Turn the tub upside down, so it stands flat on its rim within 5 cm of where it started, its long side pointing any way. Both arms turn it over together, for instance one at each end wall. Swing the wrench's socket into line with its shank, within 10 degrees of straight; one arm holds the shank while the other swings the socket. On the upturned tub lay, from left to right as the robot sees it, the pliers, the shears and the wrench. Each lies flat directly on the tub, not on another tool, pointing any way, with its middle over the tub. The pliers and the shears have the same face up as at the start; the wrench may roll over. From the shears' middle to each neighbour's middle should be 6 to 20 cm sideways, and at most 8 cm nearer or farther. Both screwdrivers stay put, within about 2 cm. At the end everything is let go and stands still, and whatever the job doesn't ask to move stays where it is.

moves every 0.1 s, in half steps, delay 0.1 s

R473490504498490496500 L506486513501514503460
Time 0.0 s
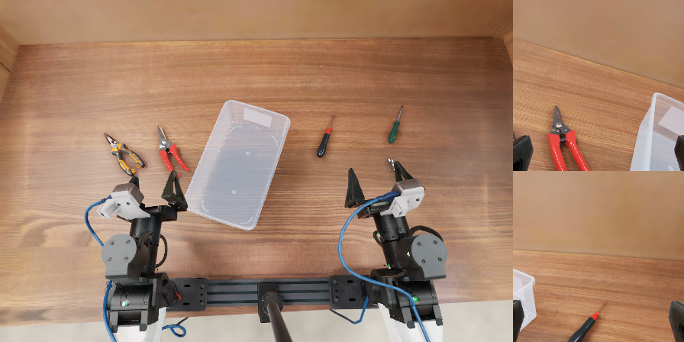C572 R561645299484502599599499516095 L444652298500513599595470504095

R446482510495480492500 L512470529498526506460
R432478513492472490500 L523466541496542509460
R435466513496474488500 L537450545501554513460
R439470510499474490500 L546450546507562514460
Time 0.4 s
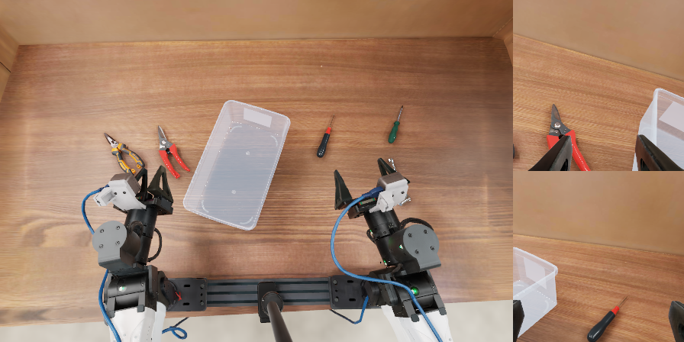C572 R553646300472509596596497528095 L443653303507518598596471498033

R437482509499472490500 L552466545508564517476
R442498508499470490500 L549490539508566517494
R442506505499466490500 L543500533511566516500
R444514502498464489500 L537506524511564516500
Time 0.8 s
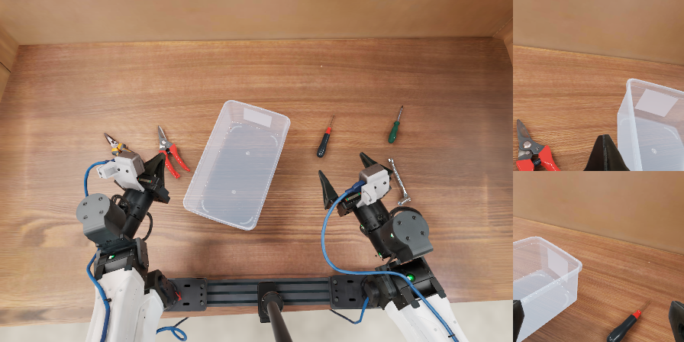C572 R544648302460514591591493541095 L448653310533521592593474472000

R446524499496462488500 L535508520512564518500
R452530497498462489500 L531504518519564519500
R456534495497460491500 L526504519521564519500
R459546493493462488500 L521508516520562517500
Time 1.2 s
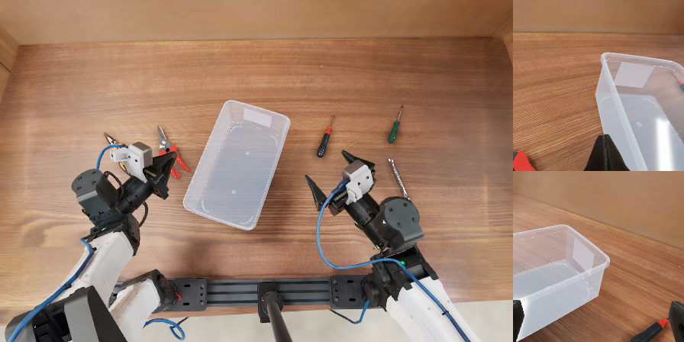C572 R537652303446519582582489556095 L453661314558526577582475448000

R460554488491460487500 L518506516524558518500
R461554487493460488500 L512500518531554518500
R463554488493460488500 L509498520532548516500
R463554488493460488500 L506498520536544514500
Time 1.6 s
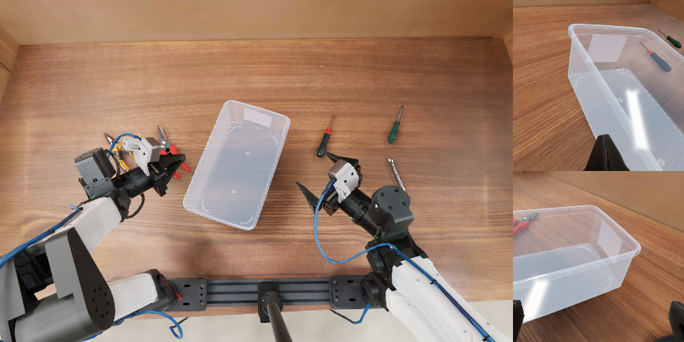C572 R532661303434527570570488570095 L456668314576531558565473429000

R463548491495460490500 L505498525536542514500
R459540497498460492500 L505500525536540514500
R456528505504460493500 L505502529537538512500
R452532507504462493500 L509510530537542512500
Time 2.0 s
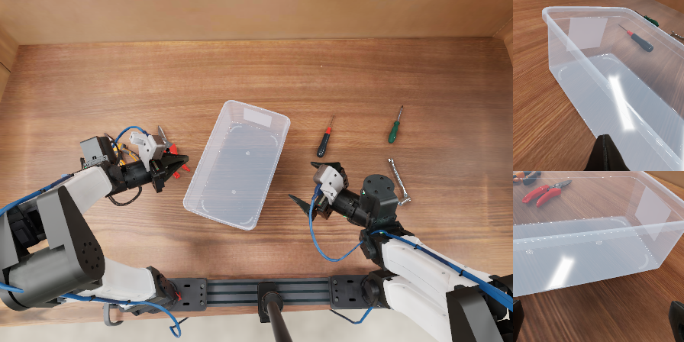C572 R527674301425538554555491583095 L457672315584533542551475418000

R448534507502462494500 L512518529534542510500
R458518506504470498500 L508510529537532509500
R459512509506476499500 L510516528536532511500
R459510509506480499500 L513522525527532510500
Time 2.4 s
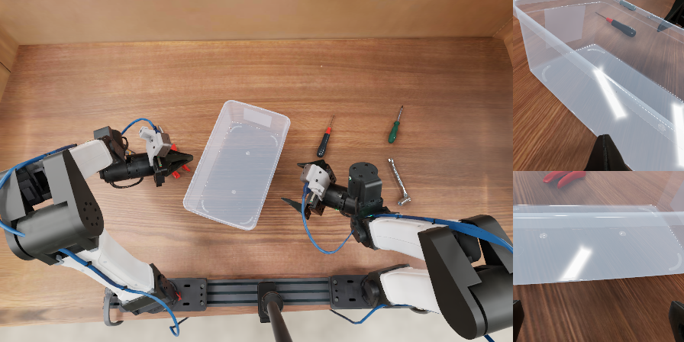C572 R521681301420543541542492590095 L459676316590533528535480409000

R457512511503482499500 L514532526522532510500
R469504511504486500500 L509524520520522506500
R474498511505492503500 L509516515518516505500
R476496511505494503500 L513510513515510503500
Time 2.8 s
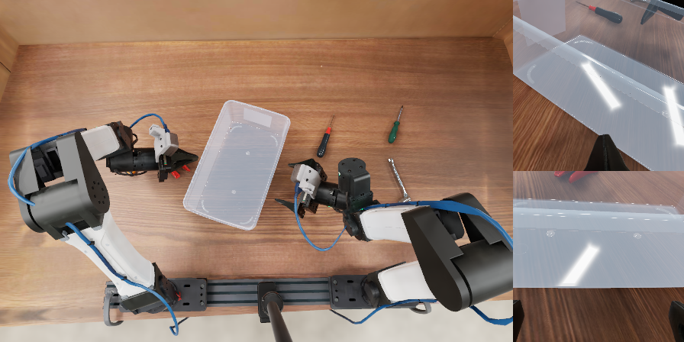C572 R517684302418544536536491593095 L461680318592535516523486404000

R476498511503496502500 L516510513512508500500
R480498513 L516510513509506501500
R480498516 L514512511507504500500
R482498517 L515512507504504498500
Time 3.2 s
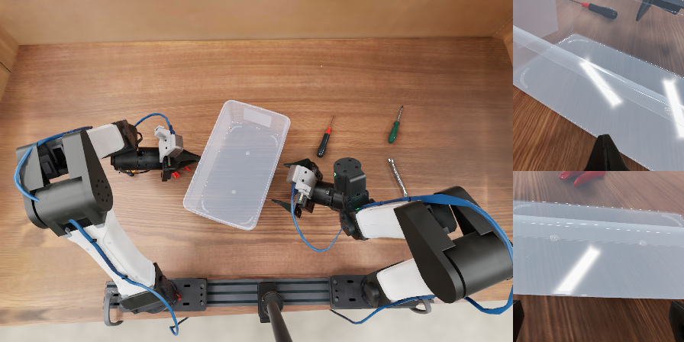C572 R514684302417544534533490594095 L464682318592537514519490402000

R482500517 L517514504499504497500
R485498516 L512512503
R489498514 L509508504
R491496513 L504504505
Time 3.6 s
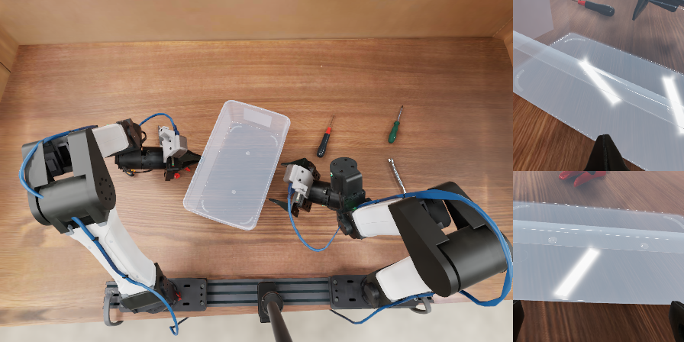C572 R513685302417544534533489594095 L465683318592537512516491402000

R491496513 L504504505
R491496513 L504504505
R491494513 L504504505
R493496510 L504502505
